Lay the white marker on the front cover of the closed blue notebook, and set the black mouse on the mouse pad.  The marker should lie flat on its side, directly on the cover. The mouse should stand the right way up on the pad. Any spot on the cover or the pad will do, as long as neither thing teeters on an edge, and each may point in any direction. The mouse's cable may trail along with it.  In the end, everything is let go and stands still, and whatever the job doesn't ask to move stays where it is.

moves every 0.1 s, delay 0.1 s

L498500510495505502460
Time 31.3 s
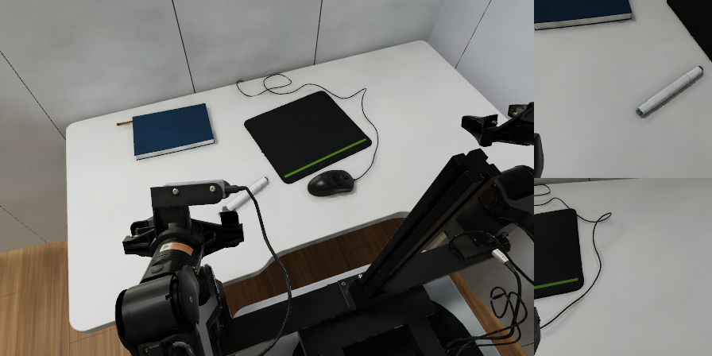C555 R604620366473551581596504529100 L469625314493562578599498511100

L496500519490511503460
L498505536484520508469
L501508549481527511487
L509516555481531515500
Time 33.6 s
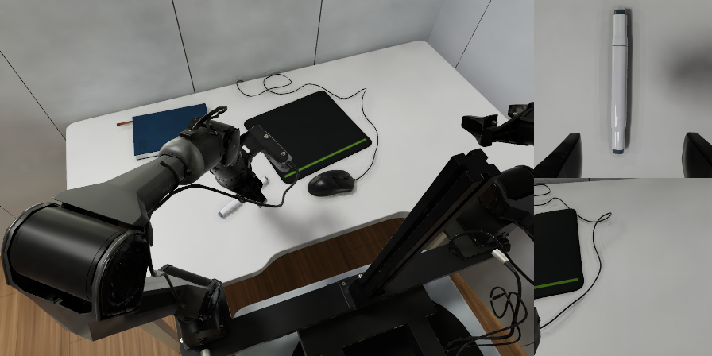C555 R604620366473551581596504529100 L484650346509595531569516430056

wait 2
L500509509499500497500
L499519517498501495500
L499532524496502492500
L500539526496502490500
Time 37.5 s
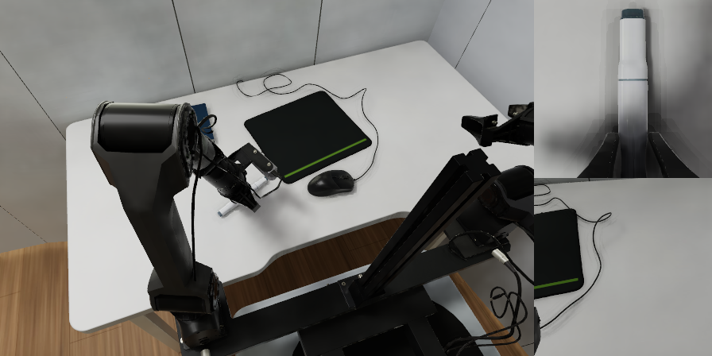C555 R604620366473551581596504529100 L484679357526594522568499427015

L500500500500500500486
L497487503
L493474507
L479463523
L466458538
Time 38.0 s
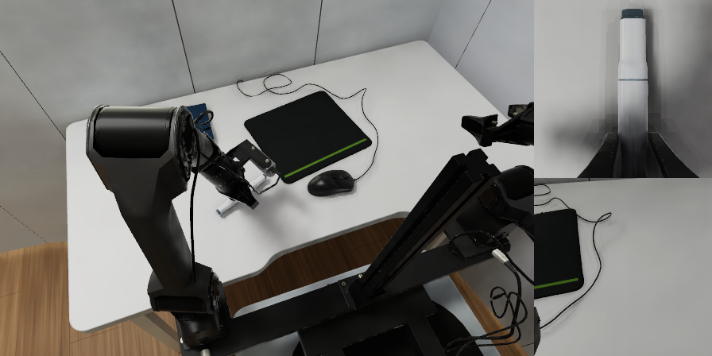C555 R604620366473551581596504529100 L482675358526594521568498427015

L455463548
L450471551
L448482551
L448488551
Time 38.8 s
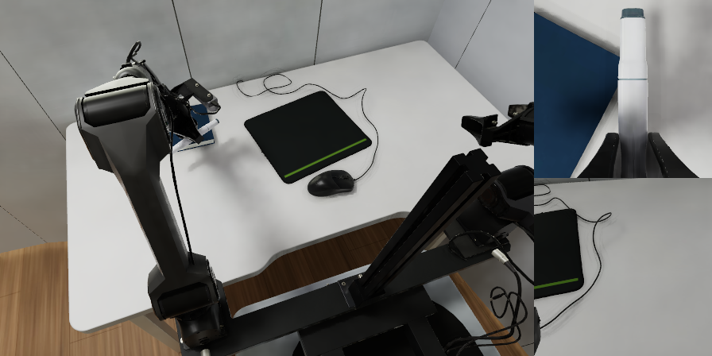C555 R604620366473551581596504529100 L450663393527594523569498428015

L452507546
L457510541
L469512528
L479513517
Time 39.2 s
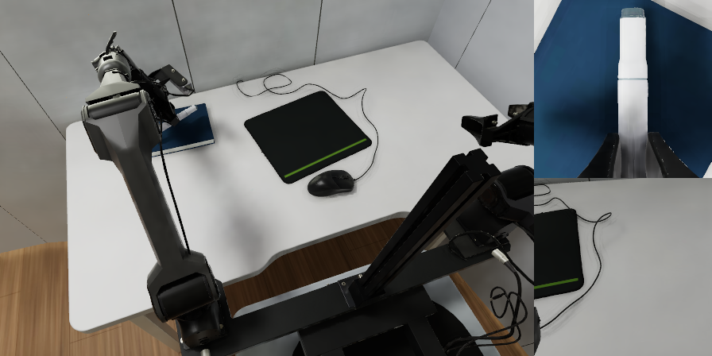C555 R604620366473551581596504529100 L435667409527594522568498427015

L490507507
L495501503
L498496501
L498494502
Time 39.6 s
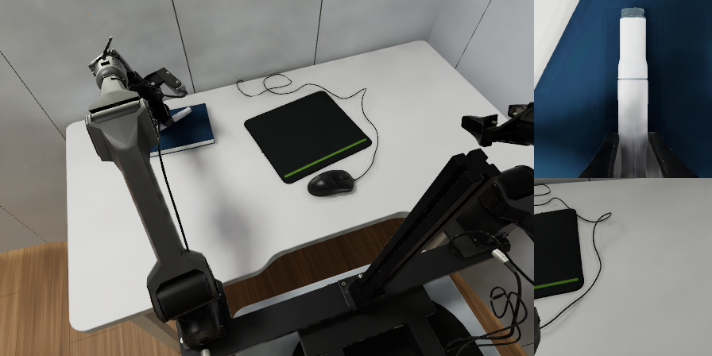C555 R604620366473551581596504529100 L431672412528594521568496427015

L498494501
L498494501
L498494501
L498494501
L498494500
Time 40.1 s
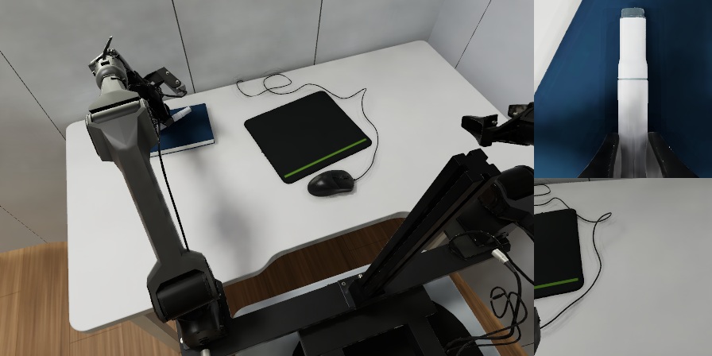C555 R604620366473551581596504529100 L431671412528594521568496427015

L498494500
L498495500
L499495500
L499494500
L498495500
L498495500
L498494500
L499494500
L499495500
L498495500
L498495500
L499494500
L499494500
L498495500
L498494500
L499494500
L499498500
L498501500
L498502500
L498504500
L499505501
L498505501
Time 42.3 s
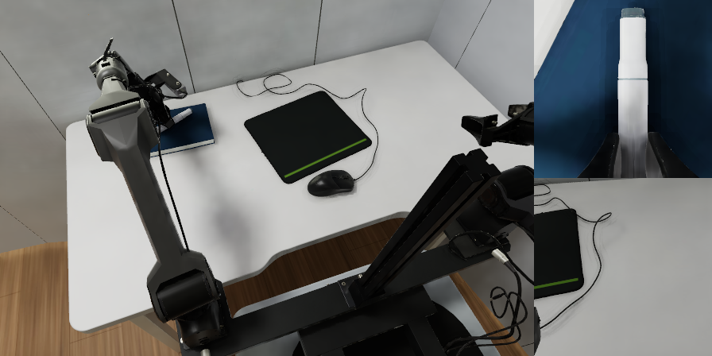C555 R604620366473551581596504529100 L431673411528594520568495427015

L498504501
L499507501
L500500500500500500490
L500500500
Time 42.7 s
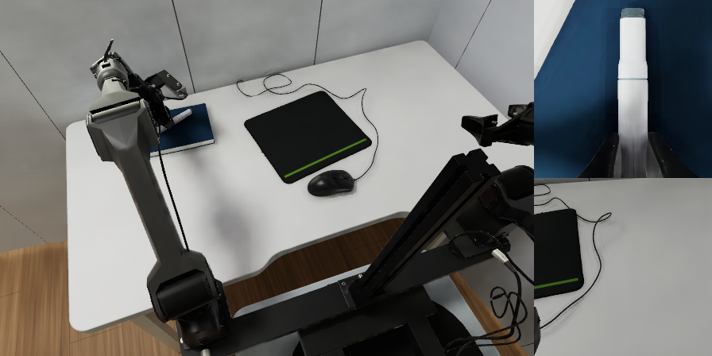C555 R604620366473551581596504529100 L431673412528594521568496427015

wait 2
L500500501500500500528
L500501501500500500528
L500500501500500500521
L500497502501500501505
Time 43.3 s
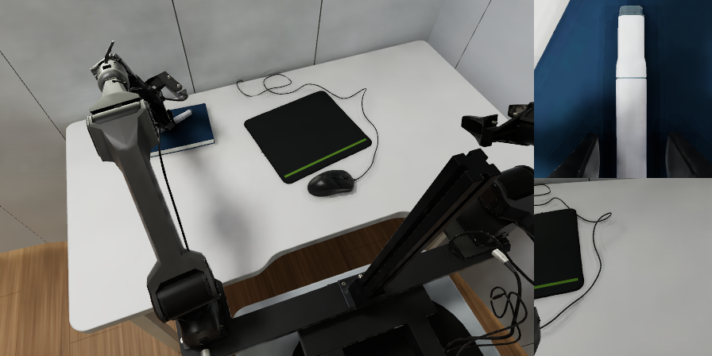C555 R604620366473551581596504529100 L431674411528594520568495427037

L499495502
L499495502
L499495501
L500481501503500501500
L500467500505500502500
L501446496513500504500
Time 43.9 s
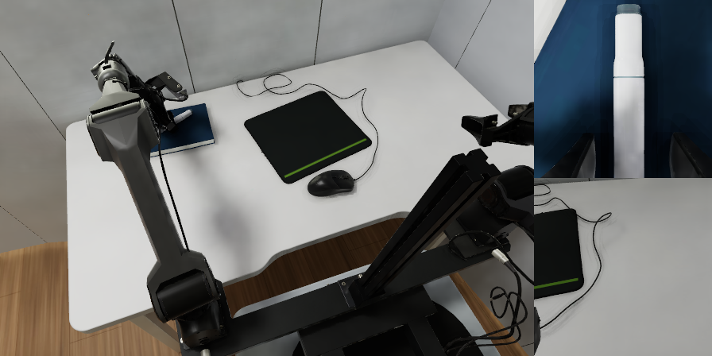C555 R604620366473551581596504529100 L431674411528594520568495427041

L501430494520500506500
L503432492523500507500
L502441490522500507500
L501464494515500504500
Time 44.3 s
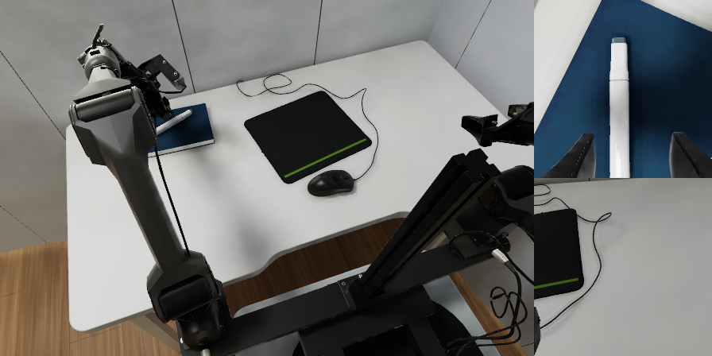C555 R604620366473551581596504529100 L433655408524590536567511427041

L499481498508500502500
L499490501504499501500
L499493501
L499492502
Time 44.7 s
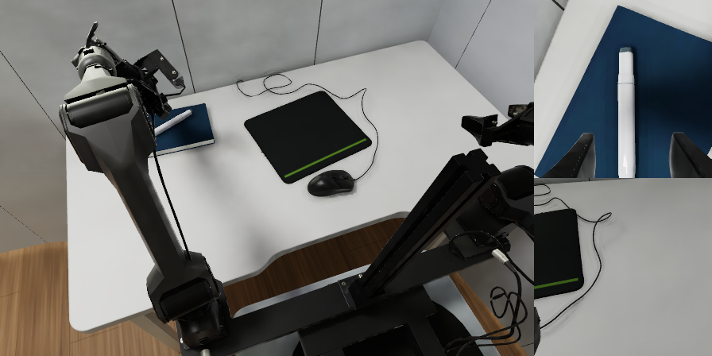C555 R604620366473551581596504529100 L433650406522588543567519428041

L499491502
L500491502
L500491502
L500491502
L499491502
L499491502
L500492501
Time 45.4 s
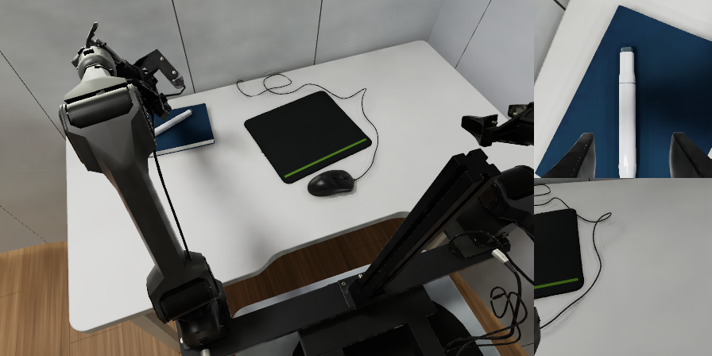C555 R604620366473551581596504529100 L433650406521587544567519428041

L500493501
L500494501
L500495501
L500495501
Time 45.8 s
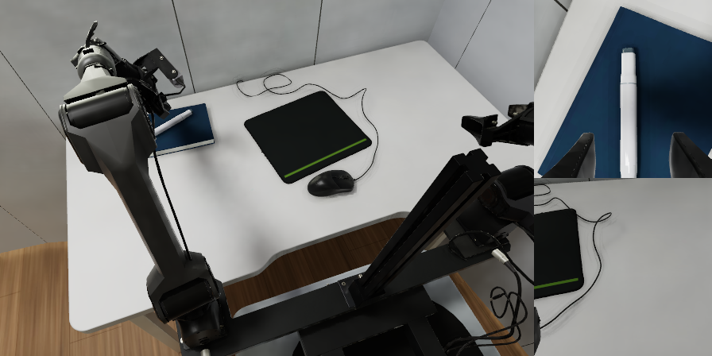C555 R604620366473551581596504529100 L433650406521587544567520428041

L500495501
L500495501
L500495502
L500495502
L500495501
L500496501
L500496501
L500496501
L500496501
R492499506497493496500 L500496501
R484499512494487492500 L500497501
R467500520492476485500 L500497501
R455499525492468482500 L500497501
R443504524492463480500 L500497501
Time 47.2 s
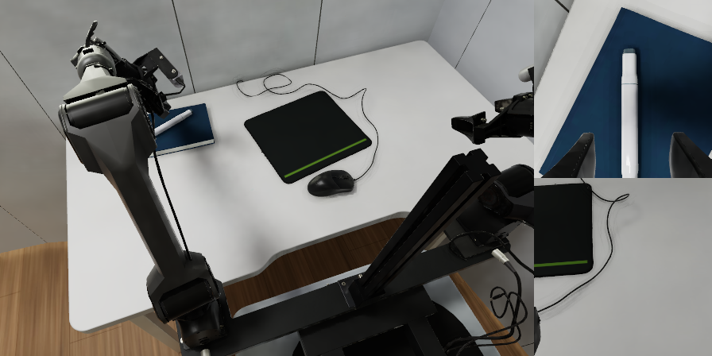C555 R598622370467563571590498544100 L433649407521587544567520428041

R437510521493461480500 L500496501
R435517514495462480500 L500497501
R435522509497463480500 L500497501
R436527500499464481500 L499498500
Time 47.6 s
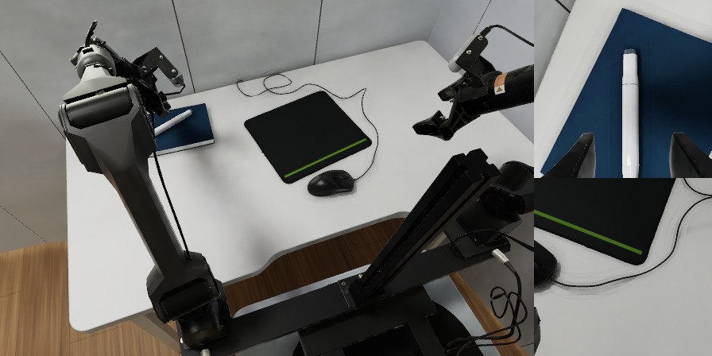C555 R581626375457577547565489575100 L433649407521587545567521428041

R437530494500465483500 L499498500
R441534487500466484500 L500498501
R444537483500467485500
R452536480501470487500
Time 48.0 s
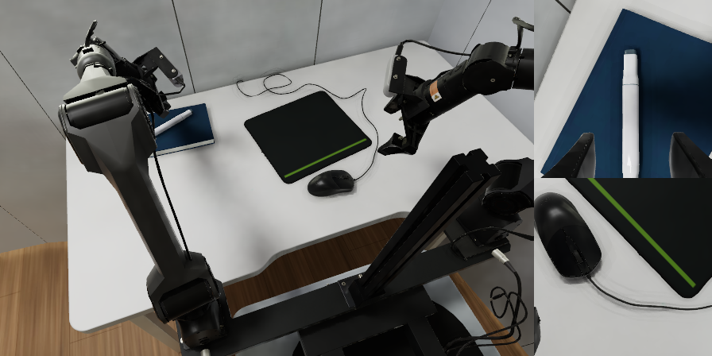C555 R559639372462589524522484596100 L433649407521587545567521428041

R459534479501473489500
R469526483502479492500
R476520487502484495500
R485510493502491498500
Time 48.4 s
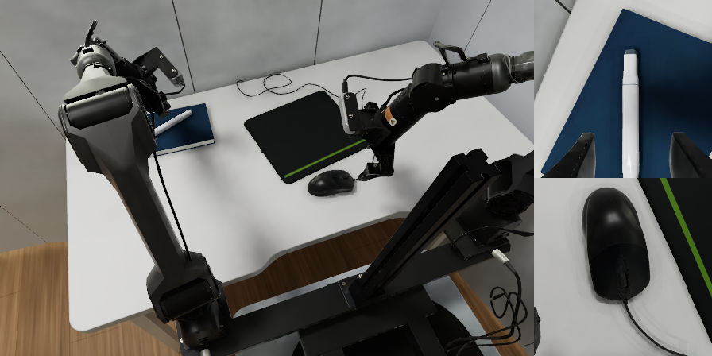C555 R547651365470595513493485599100 L433649407521587545567521428041

R491503498502495500500
R495499501502497501500
R496498502
R496498502
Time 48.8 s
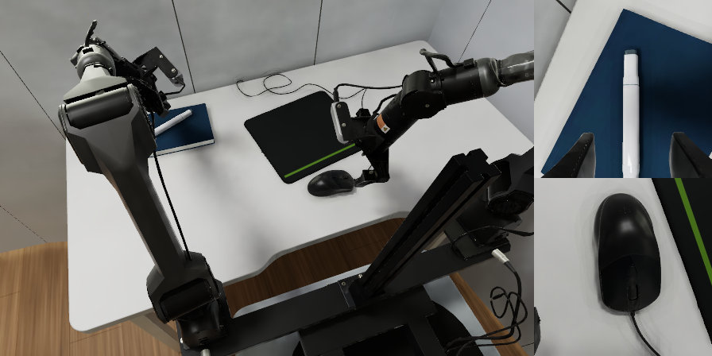C555 R545654363471595511488485598100 L433649407521587545567521429041

R496498502
R496498502
R496498502
R496498502
R497499502
R498499501
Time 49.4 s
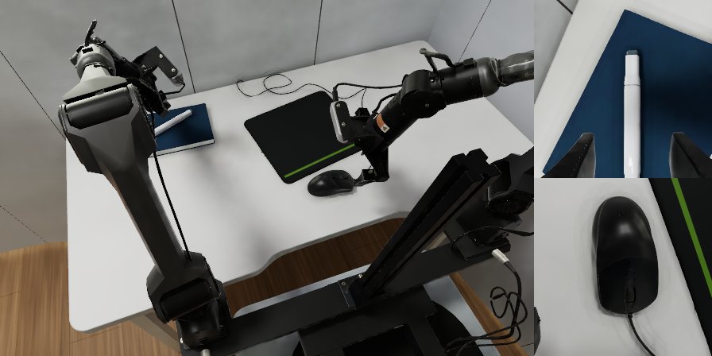C555 R545653363470595512488484598100 L433648407521587545567521429041

hold
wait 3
R494508502498499495500
R487516504497499491500
R484528505495499485500
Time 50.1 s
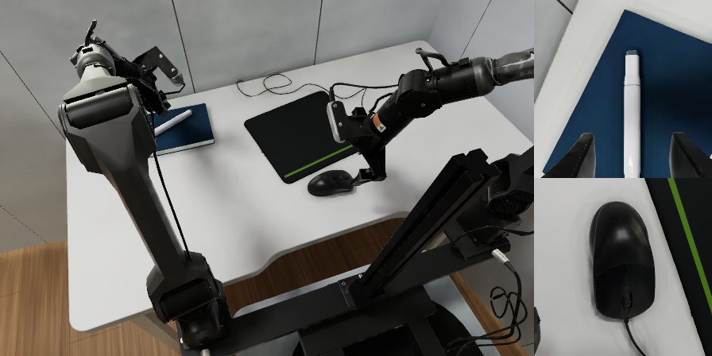C555 R543654364472595512485484598100 L433648407521587545567521429041

R486536504493499481500
R491541502491498478500
R496543501490498476500
R501537500493499483500
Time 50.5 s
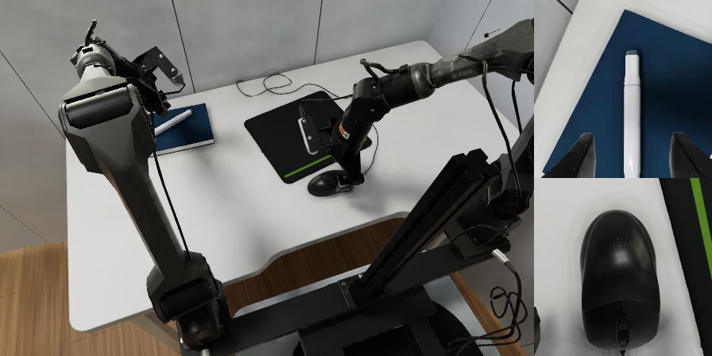C555 R536666366491599505480493598100 L433648407521587545567521429041

R504530499496501491500
R506521499498502496500
R504515500
R505509500
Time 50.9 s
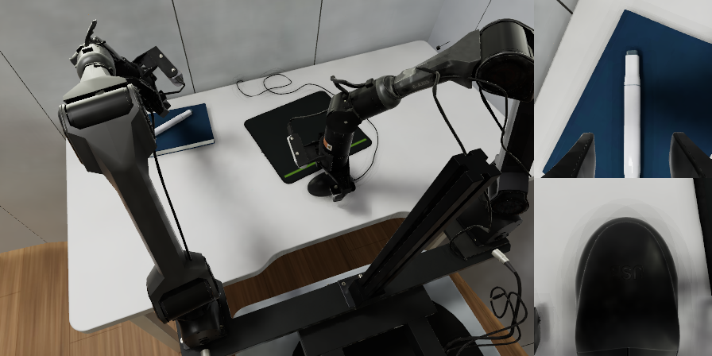C555 R536675366502600501477499597100 L433648407521587545567521429041

R506506500
R506503500
R506503500
R506502500
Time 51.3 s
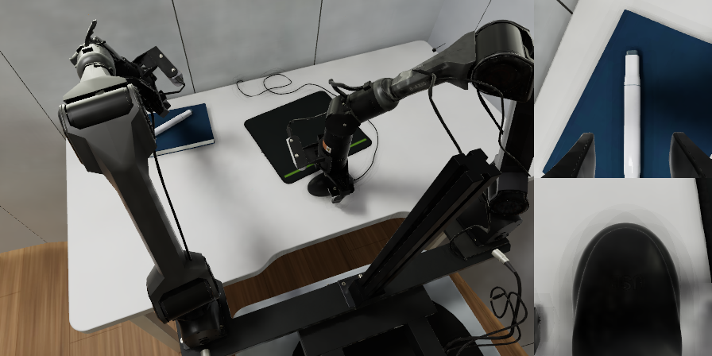C555 R536677366501600501477499597100 L433648407521587545567521429041

R506502500
R506502500
R506502500
R506502500
R506502500
R504501499
R503501499
hold
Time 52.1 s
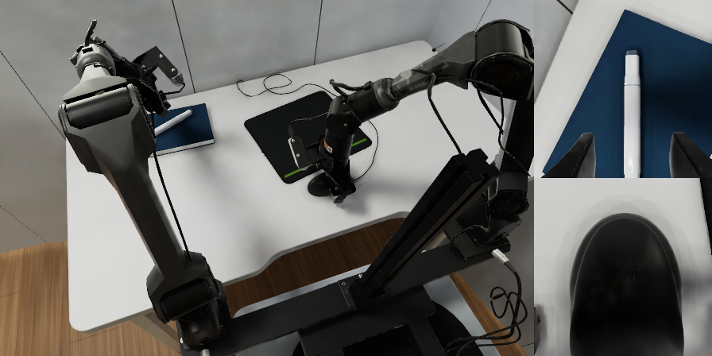C555 R537677366502600501478500598100 L433648407521587545567521429041

hold
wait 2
R500499500499500500460
R500499500499500500460
R500499500500500500460
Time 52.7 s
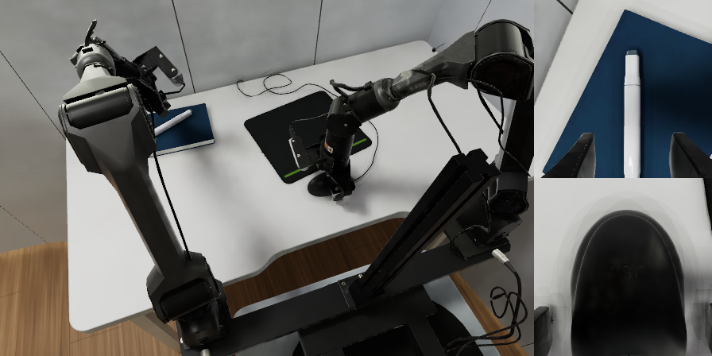C555 R537677366503600500479500598086 L433648407521587545567521429041

R500499500500500500460
R500499500500499500460
R499499500500499500460
R500499500500499500460
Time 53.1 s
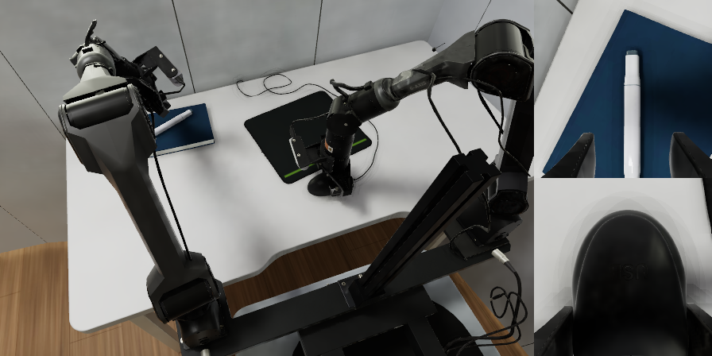C555 R537677366503600500479501598059 L433648407521587545567521429041

R498486504
R497472509
R491463532
R486458552
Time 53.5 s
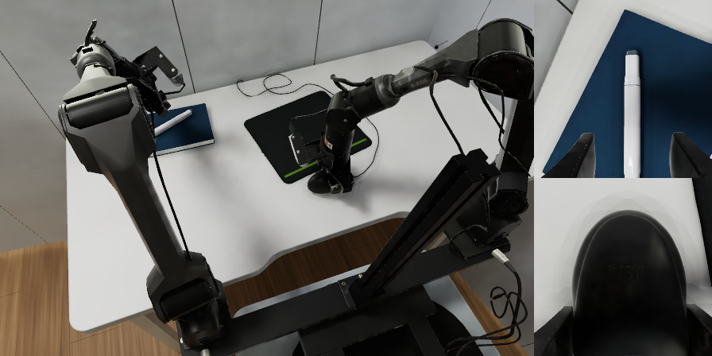C555 R537676366503600499480501598059 L433648407521587545567521429041

R483470569
R484485574
R486503567
R488514559
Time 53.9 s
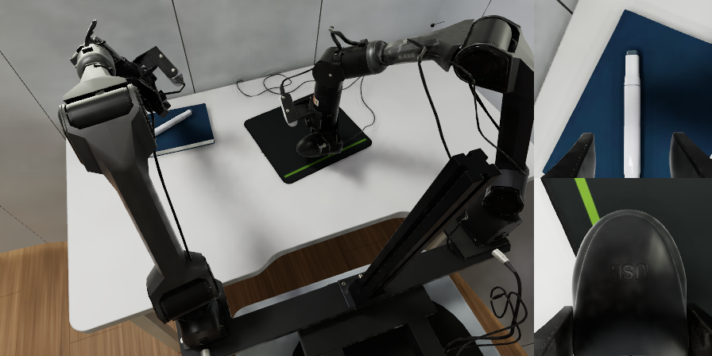C555 R531666390501600500481500598059 L433648407521587545567521429041

R492518539
R494519524
R496511510
R495503504
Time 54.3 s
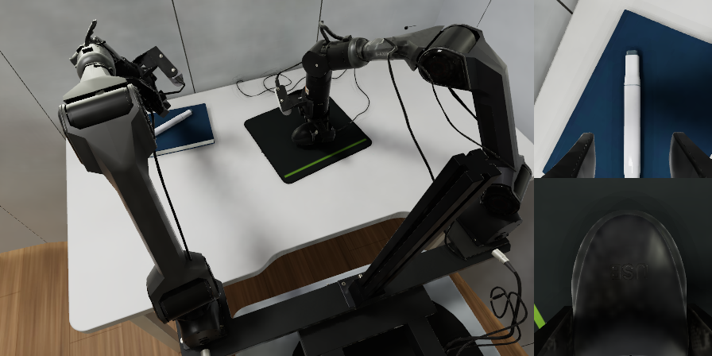C555 R529673403503600499481502598059 L433648407521587545567521429041

R496497503
R496495503
R495495502
R495495502
R495495502
R496495502
R496495502
R496495502
R496495502
R496495501
R496495501
R496495501
R496495502
R496495502
R496496502
